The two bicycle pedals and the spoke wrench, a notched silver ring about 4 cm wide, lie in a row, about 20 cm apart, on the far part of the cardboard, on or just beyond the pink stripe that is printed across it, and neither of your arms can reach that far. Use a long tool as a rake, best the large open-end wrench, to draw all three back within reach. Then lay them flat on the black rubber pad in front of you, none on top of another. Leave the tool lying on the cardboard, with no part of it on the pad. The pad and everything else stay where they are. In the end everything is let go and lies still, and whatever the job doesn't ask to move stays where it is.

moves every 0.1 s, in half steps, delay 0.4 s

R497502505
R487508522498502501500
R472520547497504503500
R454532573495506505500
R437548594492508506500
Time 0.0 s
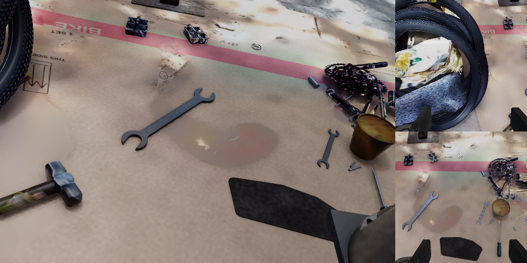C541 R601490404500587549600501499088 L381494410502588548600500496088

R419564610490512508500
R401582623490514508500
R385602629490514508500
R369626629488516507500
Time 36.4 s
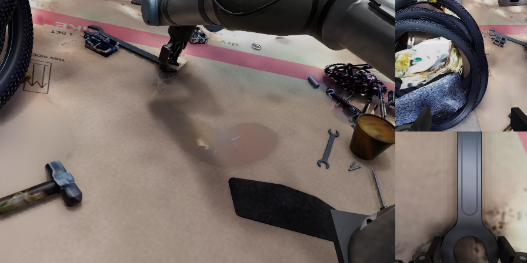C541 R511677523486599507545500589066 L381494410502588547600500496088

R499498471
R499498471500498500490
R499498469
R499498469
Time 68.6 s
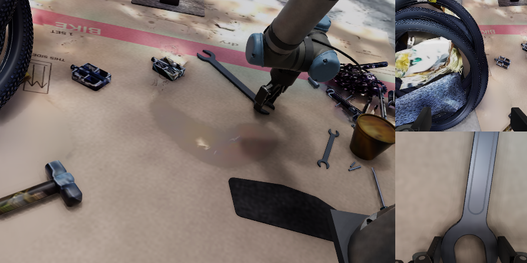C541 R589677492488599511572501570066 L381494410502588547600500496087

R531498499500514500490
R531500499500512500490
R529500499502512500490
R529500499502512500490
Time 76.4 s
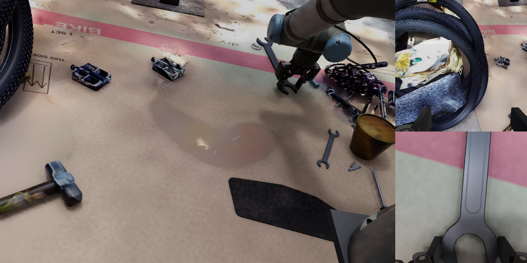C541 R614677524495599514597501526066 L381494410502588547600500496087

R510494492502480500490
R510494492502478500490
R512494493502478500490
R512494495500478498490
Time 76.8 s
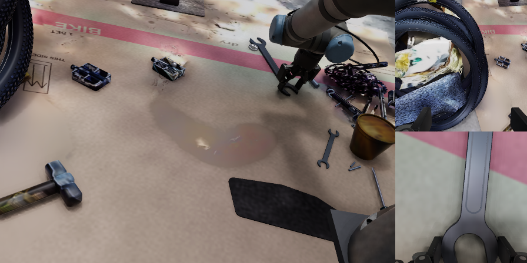C541 R614677522494599513593501537066 L381494410502588547600500496087

R512494493500478498490
R512494495500478500490
R514494493500478500490
R514494495500478500490
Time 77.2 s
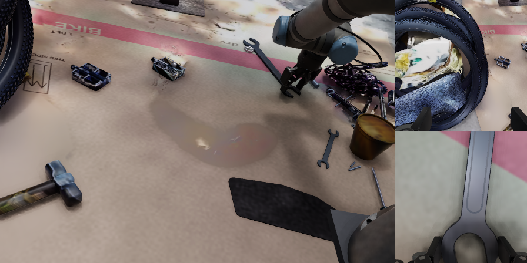C541 R616677520492599513587501550066 L381494410502588547600500496087

R512496495502478500490
R514494495502478500490
R514494495502480500490
R515494495500478500490
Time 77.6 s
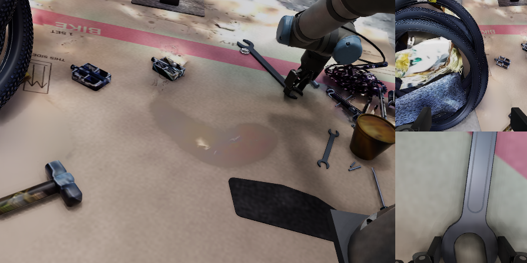C541 R618677519491599511579500562066 L381494410502588547600500496087

R513494497500478500490
R515494497500478500490
R513498497500480500490
R513498497500478500490
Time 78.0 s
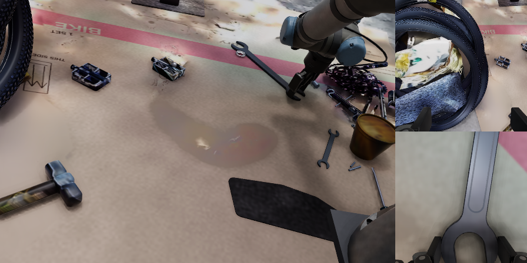C541 R619677518489599510570500572066 L381494410502588547600500496087

R513500497500478500490
R514500495502478500490
R513500497502478500490
R513498497500478500490
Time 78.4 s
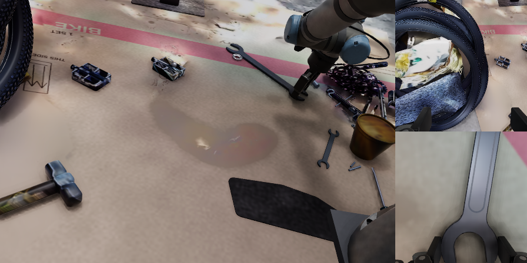C541 R622676517488599508559501581066 L381494410502588547600500496087

R515496499500478500490
R515500497500480500490
R515500497500478500490
R512500493500482500490
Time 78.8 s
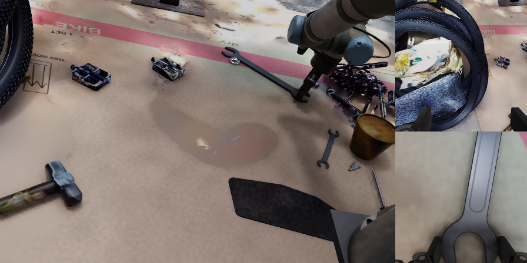C541 R624676516486599507546500589066 L381494410502588547600500496087

R511500486500484500490
R508500475500490500490
R506494473500492500490
R505494468
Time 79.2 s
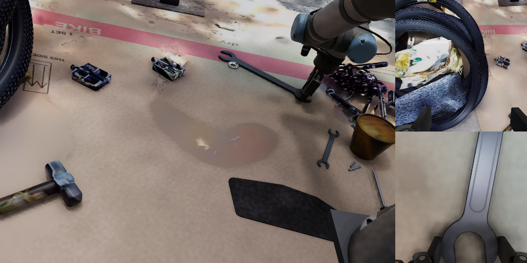C541 R626676516486599505534500594066 L381494410502588547600500496087

R505496470
R504496472502498500490
R506496475
R505496487500504500490
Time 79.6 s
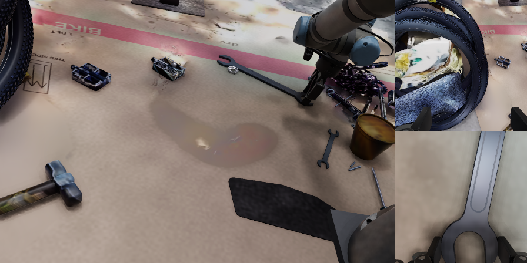C541 R627677511485599504529501596066 L381494410502588547600500496087

R504496499500512500490
R503496507500516500490
R502498509502516500490
R503498507500516500490
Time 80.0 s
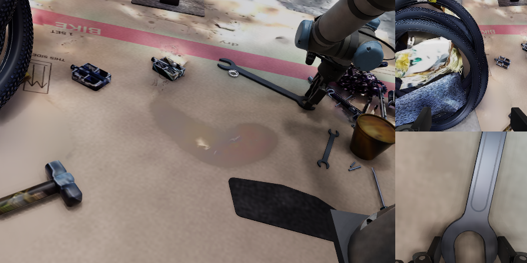C541 R627677506485599504528500596066 L381494410502588547600500496087

R502498509500516500490
R502498509500516500490
R500500508502516500490
R501500506502510499522
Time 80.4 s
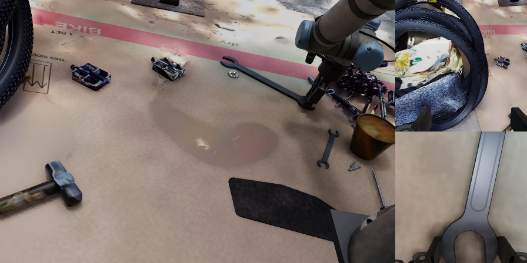C541 R627677507485599505538501592066 L381494410502588547600500496087

R501498502500504498522
R502498500500500500522
R502498500500500500517
R501498502
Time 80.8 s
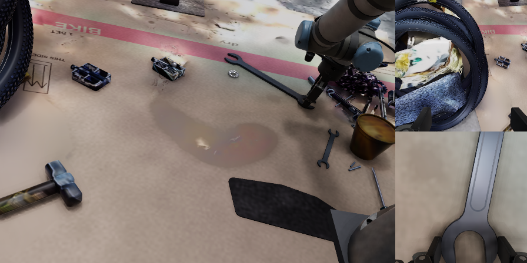C541 R627677508486599507547500589066 L381494410502588547600500496087

hold
hold
hold
hold
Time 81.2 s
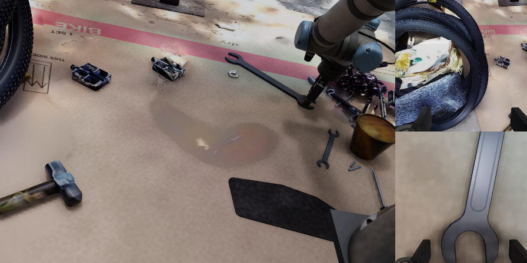C541 R627677508486599507546500589088 L381494410502588547600500496087

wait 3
R500490500
R500480500
R500474502
R500472502499502498500
R500472500497506495500
R500472500494510492500
R502474500493514488500
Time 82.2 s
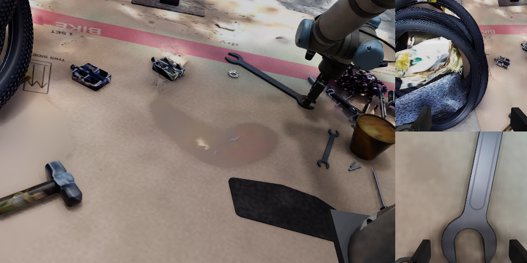C541 R627674508486599507546500589088 L381494410502588547600500496087

R502474500491516486500
R502472500493516486500
R500476500493514488500
R500484502496508493500
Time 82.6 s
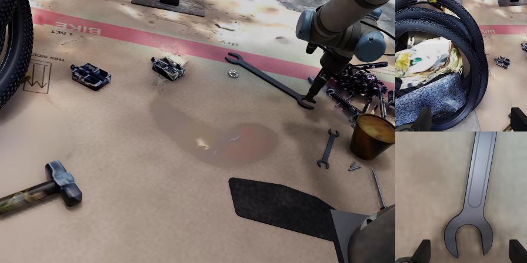C541 R628670508491600504551501586088 L381494410502588547600500496087

R500494502
hold
hold
hold
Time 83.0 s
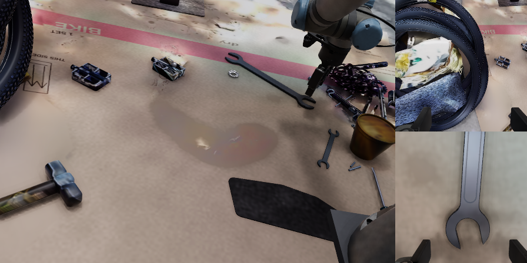C541 R628666508499600500559500581088 L381494410502588547600500496087

hold
R471500512
R392502538
R281506566
R179512570498502500500
R271510540
R242510521
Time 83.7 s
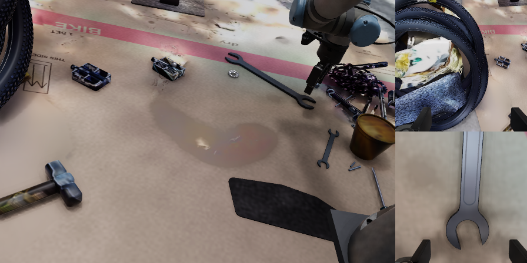C541 R622665511499600500559500581088 L381494410502588547600500496087

R202508502500502500500
R239508500
R273508477
R294508466
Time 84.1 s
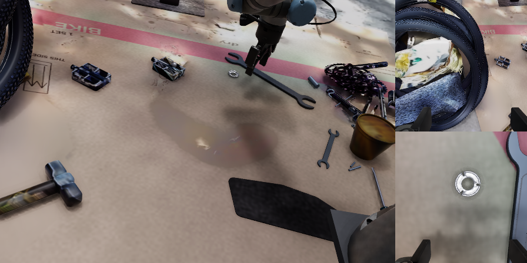C541 R576666521500600500560500580088 L381494410502588547600500496087

R289508461
R411508477
R480506491
R501506496
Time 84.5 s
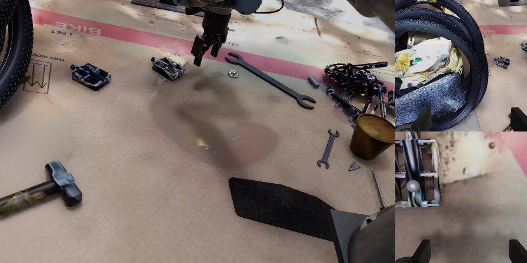C541 R524666519499600500560500580088 L381494410502588547600500496087

R500504498
R500504498
R500504498
R500504498
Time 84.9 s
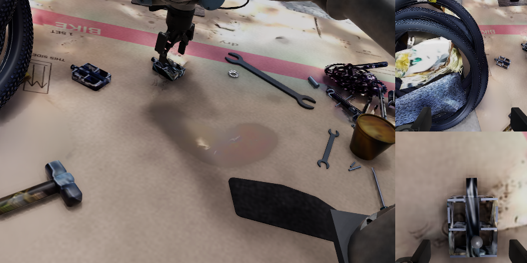C541 R513666516500600500560500580088 L381494410502588547600500496087

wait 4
R496506507
R494512517500496500500
R494522517
R495528513
R499532506
R501532502
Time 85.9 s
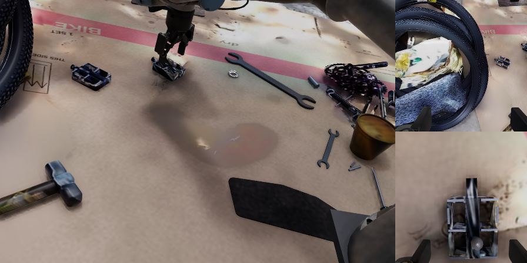C541 R513668517500600500560500580088 L381494410502588547600500496087

R502532499
R502530500
R502524500
R502520499
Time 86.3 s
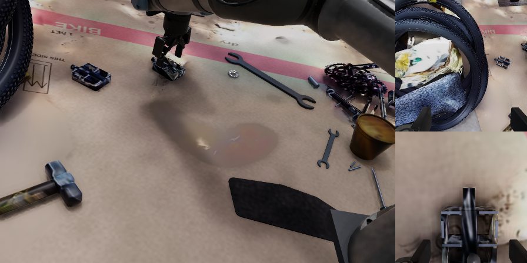C541 R512673519500600500559500581088 L381494410502588547600500496087

R502510499500498498460
R502504500500498498460
R501500502500498500460
R500500500500500500460
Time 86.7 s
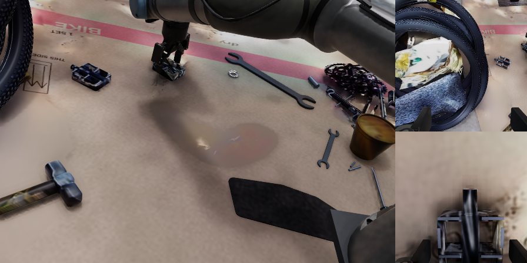C541 R512678519500600500559500581088 L381494410502588547600500496087

R500500500498500500460
R502500500500500500460
R502500500500500500460
hold
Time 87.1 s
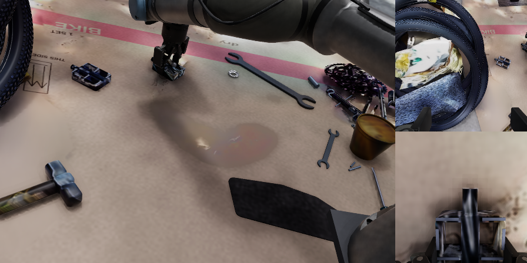C541 R512678519500600500558500582069 L381494410502588547600500496087

hold
hold
hold
R500490500
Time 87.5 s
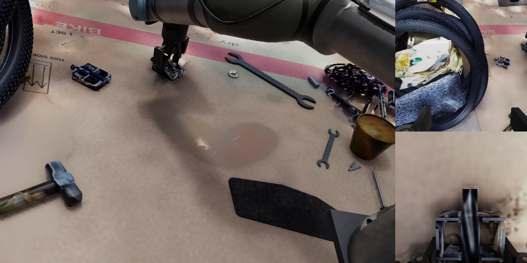C541 R512678519500600500558500582069 L381494410502588547600500496087

R500478500
R500468500
R499460504
R500462498500504500490
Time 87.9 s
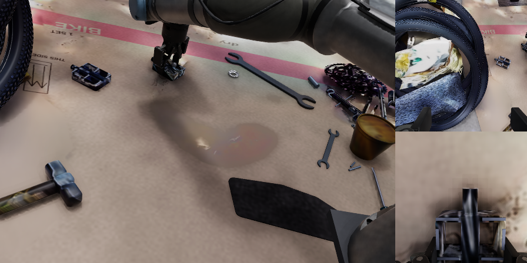C541 R512678519500600500558500582069 L381494410502588547600500496087

R501462496
R502464490500508500490
R503466488501508502490
R504470482501512502490
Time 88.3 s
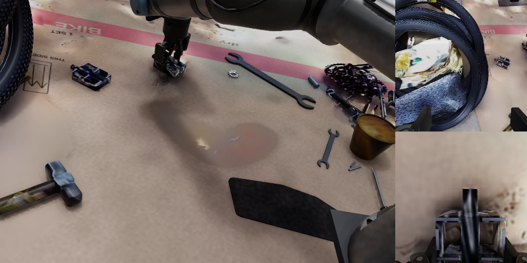C541 R512673518500600500558500581069 L381494410502588547600500496087

R504472482502512500490
R505472481502512500490
R505472481502512500490
R503472480502512500490
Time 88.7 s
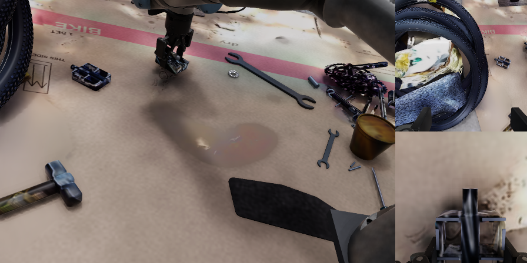C541 R513668515500600499563501578069 L381494410502588547600500496087

R502472482500512500490
R502472482500512500490
R505472481500512500490
R505472481502512500490
